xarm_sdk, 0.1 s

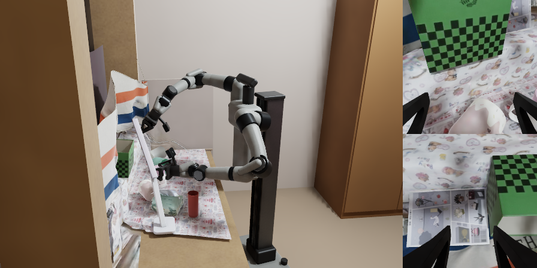R 557 -152 311, 58 -19 -79, 32 95 1, 44. L 537 48 178, 76 -65 -8, -65 -76 -5, 89. Base. Camera 835 1602 930, -30 -89 -34, -95 32 0
right.set_servo_cartesian([557.5, -151.6, 310.7, 179.3, 37.6, 160.9])
right.set_gripper_position(420)
left.set_servo_cartesian([536.5, 48.2, 177.9, -150.6, -84.5, -70.2])
left.set_gripper_position(843)
base.move(0.0, 0.0, 0.0)

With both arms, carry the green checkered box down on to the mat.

right.set_servo_cartesian([557.4, -151.8, 310.6, 179.3, 37.5, 160.9])
right.set_gripper_position(424)
left.set_servo_cartesian([536.7, 48.3, 178.2, -150.0, -84.5, -70.7])
left.set_gripper_position(849)
base.move(9.9, 0.6, 0.4)
